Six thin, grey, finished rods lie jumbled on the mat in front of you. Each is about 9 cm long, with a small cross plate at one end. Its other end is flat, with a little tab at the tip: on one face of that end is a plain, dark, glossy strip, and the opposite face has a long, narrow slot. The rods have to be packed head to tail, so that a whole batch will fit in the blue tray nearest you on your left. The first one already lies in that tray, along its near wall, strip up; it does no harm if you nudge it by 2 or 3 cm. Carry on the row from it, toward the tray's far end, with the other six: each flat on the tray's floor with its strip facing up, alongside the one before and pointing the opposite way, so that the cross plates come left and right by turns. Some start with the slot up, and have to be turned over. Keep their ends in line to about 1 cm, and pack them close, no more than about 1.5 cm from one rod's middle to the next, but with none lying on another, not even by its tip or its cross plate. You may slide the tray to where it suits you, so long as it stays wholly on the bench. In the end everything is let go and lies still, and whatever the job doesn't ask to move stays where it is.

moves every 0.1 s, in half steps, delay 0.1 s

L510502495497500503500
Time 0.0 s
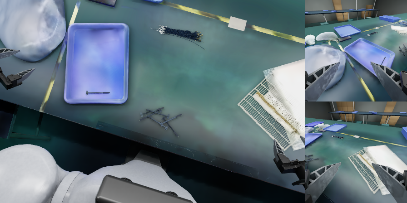C581 R605672251491558581599501511082e571604139 L395674315561558555567499426083e376583225

L518506490497500506500
L556514470488500516500
L586524452477500525500
L618522438474502528500
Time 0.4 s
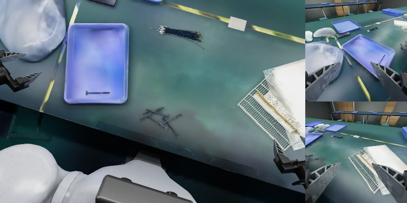C581 R605672251491558581599501511082e571604139 L404678310552570549568500427083e377580223

L625526434471502531500
L634526431470504529495
L635526432470504529495
L639528431470504529500
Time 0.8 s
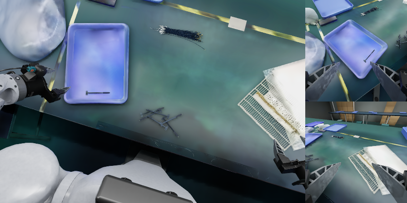C581 R605672251491558581599501511082e571604139 L427684297532589532570501429078e377579227

L641526429470506529500
L642524433470508526500
L644526435470508526500
L646528432473508526495e579650711
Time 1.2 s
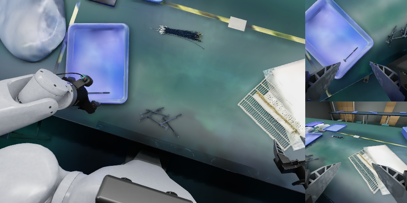C581 R605672251491558581599501511082e571604139 L450690285513598513571500430078e379595250

L656532419471510528495e631654719
L667536410478510523500e665644704
L670536404485510516500e691622674
L657532409493510507500e689588626
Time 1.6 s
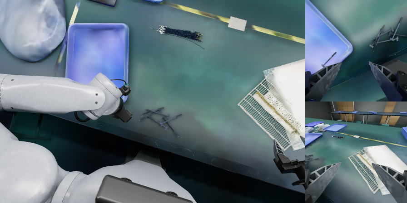C581 R605672251491558581599501511082e571604139 L477696272500600501571500430074e398616279

L635530426497508500500
L592522452
L561516464e589504531
L528508482e555476529
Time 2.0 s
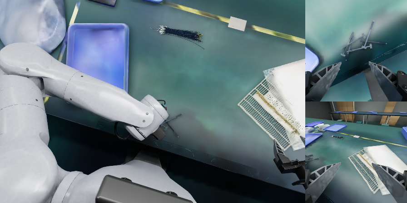C581 R605672251491558581599501511082e571604139 L497701260500600499569499428074e424627293

L510502501
hold
Le507490507
Le506490505
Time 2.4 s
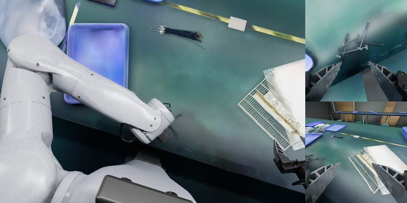C581 R605672251491558581599501511082e571604139 L499701260500600499569499427074e429624295

hold
hold
hold
L501500499500508500495
L503502500500516500495
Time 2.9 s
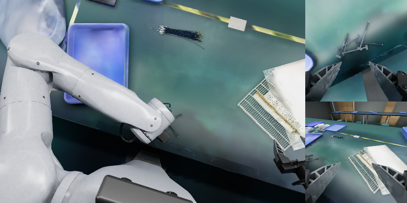C581 R605672251491558581599501511082e571604139 L499701260500600500567500426072e431622297

L510502504500546500493e533454523
L516504509501572499495e548440528
L519502521506588500491
L519504518504596501493
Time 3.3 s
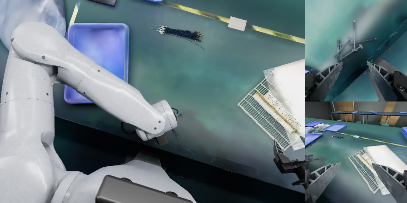C581 R605672251491558581599501511082e571604139 L501702261500600499526499404062e437615300

L522506515503598500490
L520506511500596500493e580404517
L516504515503598503490e608366511
L516504524506610503494e624350493
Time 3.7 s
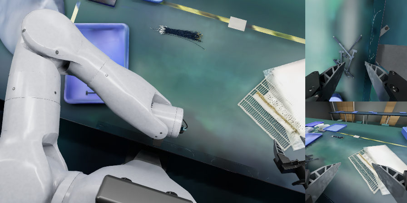C581 R605672251491558581599501511082e571604139 L507703261503600498465499406050e449603301

L514506526507624504491e638346470
L508506529507634507493e639356452
L503506535510638510490e625380440
L503506538512628508493e599414439
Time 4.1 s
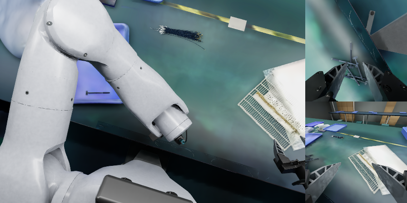C581 R605672251491558581599501511082e571604139 L512704263503600496408501460038e469583297

L509504531510606504490
L515504522504598501493
L515504519504598501491
L516506521504598501494e521496484
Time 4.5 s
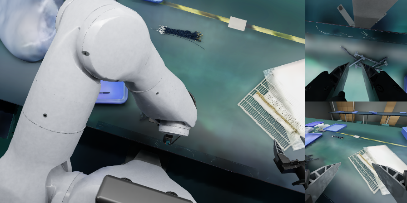C581 R605672251491558581599501511082e571604139 L515705266501600499406501535026e482573288

L516506518504598501490e507508498
L520506514501592501493
L514504508501570501494
L509502514501550501500e491512513
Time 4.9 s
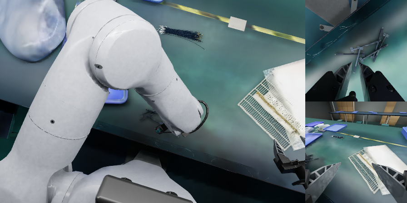C581 R605672251491558581599501511082e571604139 L519707268501600499447501585016e485574286

L502500510501526501500e474520528
hold
hold
hold
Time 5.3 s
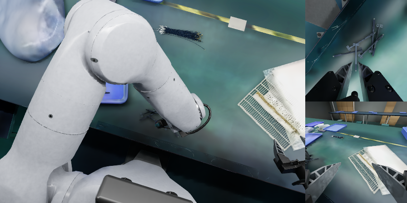C581 R605672251491558581599501511082e571604139 L520707269500600500456500590015e483575288

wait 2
L499504504
L500510506
L503524506e491536519
L503536503e489550523
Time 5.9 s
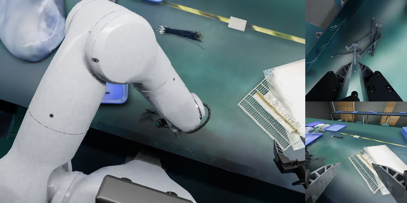C581 R605672251491558581599501511082e571604139 L520709271500600501457499590015e483578289

L503530497
L501520499
L501512501
L500512500e485524513
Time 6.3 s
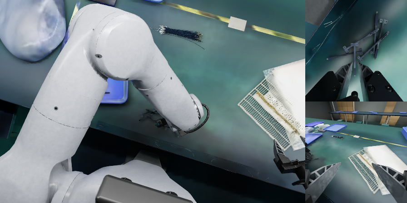C581 R605672251491558581599501511082e571604139 L520713270500600500457500590015e482583292

L501508501500500500485e482524516
L501504499499498499485
L500504500499498499495
L499502499
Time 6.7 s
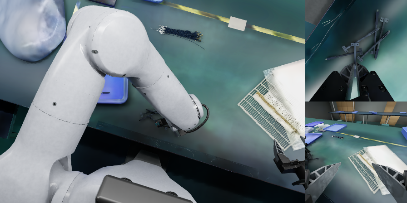C581 R605672251491558581599501511082e571604139 L520713270500600500457500590003e480586293

hold
hold
hold
R499502501493500499500 L499494499
R497502503487500496500 L499486499
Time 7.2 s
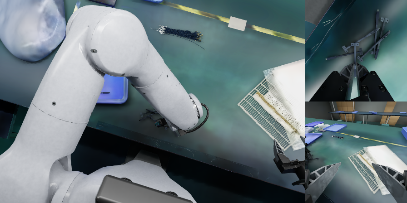C581 R605672250491560580599501510082e573603140 L520713270500600500457500590003e479585293

R492502512462498494500 L500462500
R489508517439498492500 L503442503
R473504529426492488500 L490446507501486499497e464466510
R460508534419488490500 L476460513501472499497e455478516
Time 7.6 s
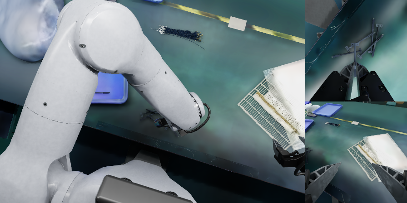C581 R604675251496586550600501508082e583597148 L519705271500600500453500588003e475580294

R425516539423478488492 L441480522500442500497
R389522557437466488492e626364739 L418490532500418500497
R407540517442476492495e583358715 L438498522499448501497
R356562516443468496491e575398730 L437498523499442501497
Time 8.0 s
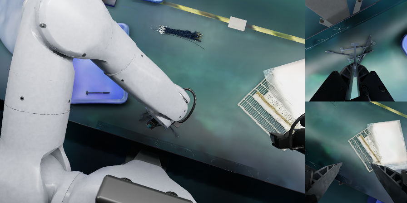C581 R602672256502597524599495514075e599587166 L507703275500600500422500562003e461579298

R307580522446456499491e570428761 L415498532500414500497
R260596524452446504486e557434790 L391500537499400501497e363518517
R218610526459438508490e534434826 L391500535499400501497e353522505
R182620523464432512486e507440861 L392500533497398500497
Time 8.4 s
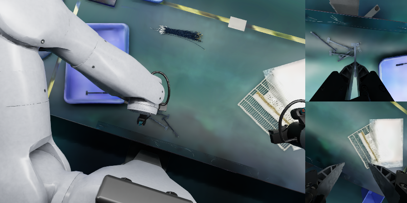C581 R597673258508599513597489522058e602574181 L488702283500600501400500501003e439581300

R157630518468426514490e478452891 L394500534499398499497
R133638514469418515486e448478918 L395498536499398499497
R110644509469412515490e419518931 L396498537500398500497
R098650498471408516486e390564926 L398498539501398499497
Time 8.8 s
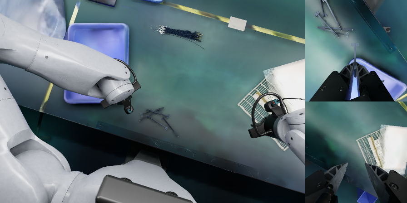C581 R581677264510599510592487536041e599564208 L467702290499600500425499433003e412585292

R099648488472408518490e362606895 L396498537501398499497
R119640476475412518486e337632843 L401502538500402497497
R157622468479420516490e318636776 L406506538501408499497
R226598465483438515488e321614691 L434514529500436500497
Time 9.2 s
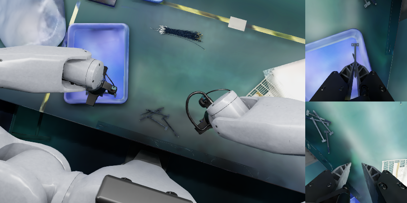C581 R533695268504600504570494571023e582568250 L447703297500600500485500401003e392591278

R319572470490456507493 L461520518501462499497
R419546490497476500495 L483518509500482500497
R464532494500490500500e434510523 L493514502500494500497
R487516499e451486511 L500508503
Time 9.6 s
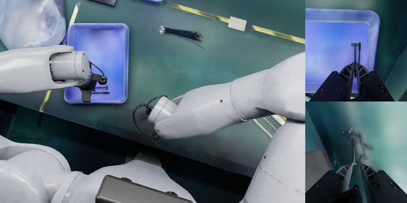C581 R509706264499600500556500583015e561581270 L442706299500600500502500400003e387594272

R500506503
R502500504
hold
hold
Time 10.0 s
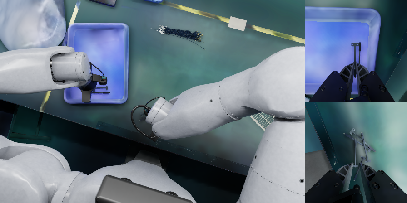C581 R509707264500600501555499584015e556580271 L442707299500600500501500400003e387594273

hold
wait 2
R499506499 L500504500
R496512499 L501508501
R494526497e465506508 L501520501499502501497
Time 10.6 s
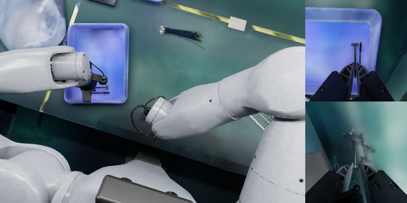C581 R508707264500600501555500584015e554580271 L442708299500600501502500400003e388595274

R494536500e452508510 L501530501
R499530499 L499526499
R500520497 L498518496
R500514497e475498504 L500508497
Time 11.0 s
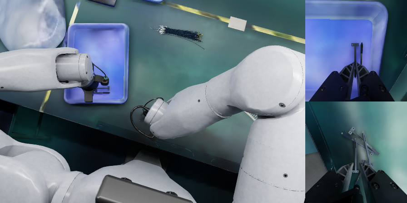C581 R507713264500600501555499584015e548582273 L442712299500600500501500400003e390595276

R500512500e470494502 L499504499
R501504501499498499485 L500502500500500500514e507490507
R501502501500500500485 L500502500500502500505e507488510
R501502499500500500495
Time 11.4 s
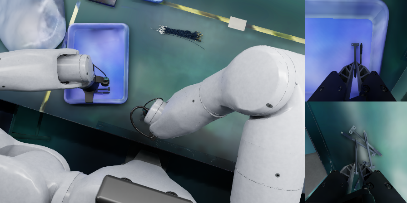C581 R507714264500600500555500584003e545581273 L443713299500600500500500400011e391595277

hold
hold
hold
hold
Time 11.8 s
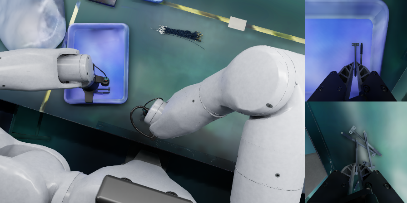C581 R507714264500600500555500584003e545581273 L442713299500600500500500400006e391595278

hold
hold
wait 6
R501496499 L500494500
R501488499 L500490500
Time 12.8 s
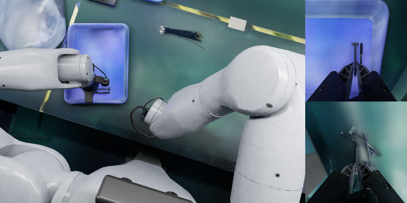C581 R507714264500600500555500584003e546580273 L442713299500600500500500400006e391594277

R501464499 L501486499
R500444500 L500484497
R493436513505502513498e526436475 L500468497
R489436523508504527498e547438470 L501454499
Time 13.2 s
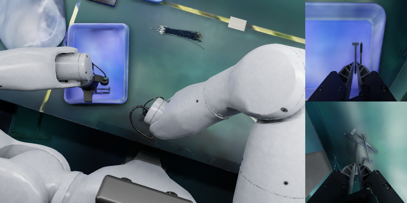C581 R506705264496600501555502584003e551574269 L442709299499600500500500400006e389593275

R486430547516510553498 L517446502497498486500
R479422566521514577498 L527444503494496475500
R481414573518518589498 L551430507486490451500e458510431
R480412574516520594498 L577418509479486431500e462526429
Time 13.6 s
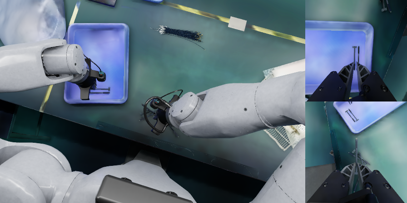C581 R500689274449585513553519583003e571570261 L449697298519598492501492400006e384593267

R483412580514518596498 L581408519475482422506
R485418580513516594498e582600465 L583406517471484420506
R487426575511512590498e545610490 L580408517469486422506
R484434567510506583498 L578414510467490425500
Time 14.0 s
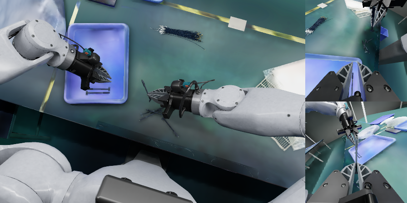C581 R494669290408531525537544582003e589584253 L468676300572566479500470405013e382595263

R489462544506504555498 L574422506465494429500
R495484526502504532498e486548517 L572428502464496430500
R496494510500502514498e478508523 L569456494471500446500
R496504499 L566482482479502461500
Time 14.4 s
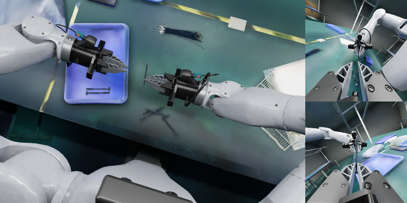C581 R493663297404503528526550583003e590597254 L484660302595517473484453413014e389594275

L562494478486504474500
L554502477491504480500
Re483488515 L535502483494502489500
Re481486518 L515504487
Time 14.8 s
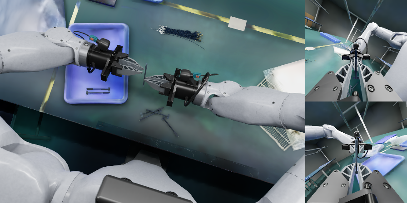C581 R493663297404503528526550583003e588596256 L494658299596501471475450417014e396598283

R496502496 L504502496
L503500497
hold
hold
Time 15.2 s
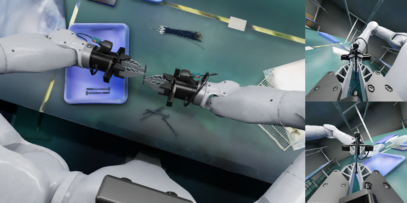C581 R492663296404503527525550583003e587595257 L495659299596501471475450417014e397598284

hold
hold
hold
hold
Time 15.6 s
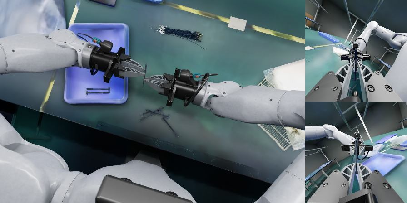C581 R493664296404503527525550583003e586594257 L495659299596500471475450417014e397598284

hold
L501500496
L501500493
L501500493500500500486
L500500497500500500486
hold
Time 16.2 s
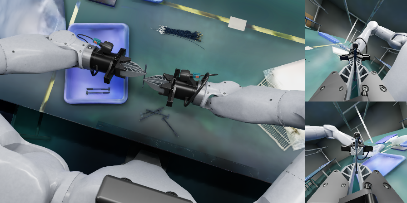C581 R492663296404503527525550583003e586594257 L495659298596500471475450417003e397598284

hold
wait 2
R501502501500500500514
R501502501500500500512
R510500498500500500508 L499502499
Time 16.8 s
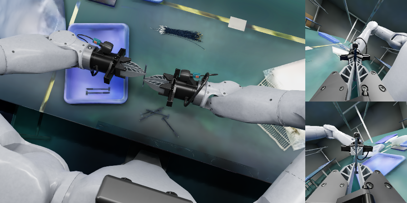C581 R493663297404503527525550583014e587594257 L495658298596500471475450417003e396598283

R518500492 L499504501501500501497
R543504486500500497500e511482488 L475524504511500521497
R562506478498500493500e518472481 L454542509518500539497
R587520472494500480500 L424560517530500561497
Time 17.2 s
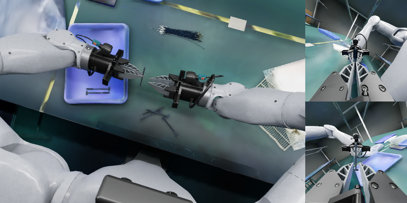C581 R500665294404506527526550583014e589591255 L490664297594516470481452414003e393596279

R604530466491502469500 L404578517539502578497
R622536464489502462500 L396578523544504582497
R629538462489502459500 L397578522542506584497
R633540460490502458500 L399578520539510584497
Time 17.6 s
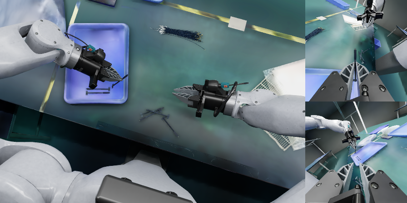C581 R523673286409532526539548578014e592580248 L467684300563575480502473404003e386590270

R632542459489502456500 L399578514535512585497
R630542461489502456500 L408578510529514580497e537474551
R629542459489502456500 L417578504523514571497e559482575
R609534465490500464500 L450564497513510545497
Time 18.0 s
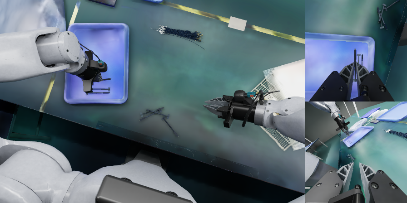C581 R549683277423560523554540574014e592570244 L447700304510600499503499400003e389586274

R588528473492500471500 L477546489504506523497
R549516486497500483500 L491528497500502508497
R521506492498500493500 L496516499
R504500498 L499506501
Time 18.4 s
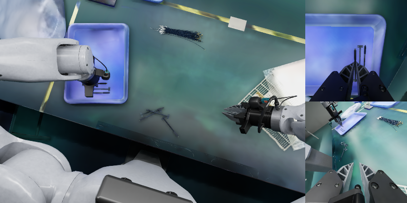C581 R561686273432571521559535572014e590567244 L444707303500600500500500400003e395586281

hold
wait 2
L504506501
L507510501
L507522501
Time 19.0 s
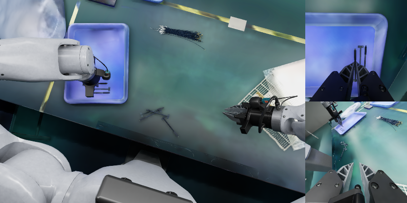C581 R561686273433571521559535572014e590567244 L445708303500600500500500400003e396587282

L506532500
L503528497
L500518497
L500508500
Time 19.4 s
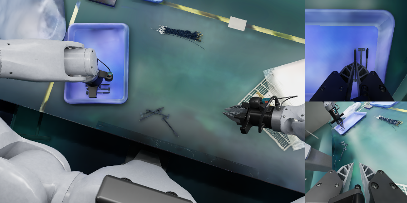C581 R561686273433571521559535572014e590566244 L446713303500600500500500400003e398589285

hold
L500500500500500500514e509492505
L500500500500500500505e509490505
hold
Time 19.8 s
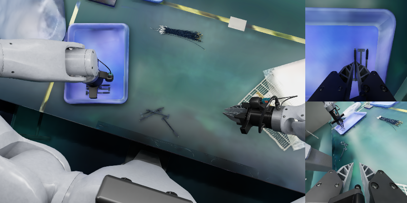C581 R561686273432571521559535573014e590566244 L446713303500600500500500400011e399589285

hold
hold
hold
hold
hold
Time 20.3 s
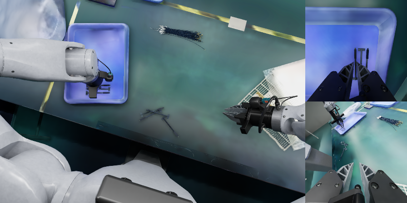C581 R561686273432571521559535573014e590566244 L446713303500600500500500400006e400589286

hold
L500496500
L500490500
L501486499
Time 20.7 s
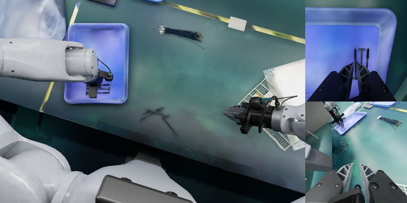C581 R561686273432571521559535573014e590566244 L446712303500600500500500400006e399588285

L499486499
L499470499
L500454497
L518458492501486499500
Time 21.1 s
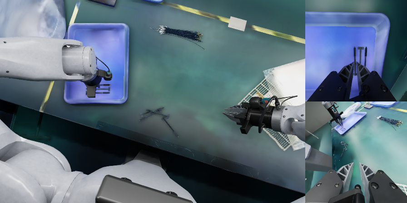C581 R561686273432571521559535573014e590566244 L445706303500600499500499400006e398586283

L533468485501472499500
L570484461501444499500e505528510
L596496442499420499500e531534534
L615502421497402500500e565530559
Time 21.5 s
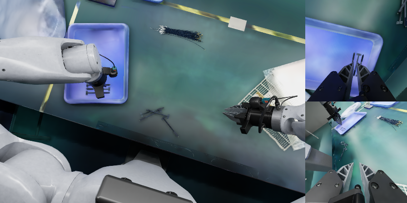C581 R561686273432571521559535573014e590566244 L455702300502600501531501405006e398588284

L630502408496384502500e593530574
L638502391493366507500e617540583
L638502377489352512500e636558584
L636502364485344516505e645582576
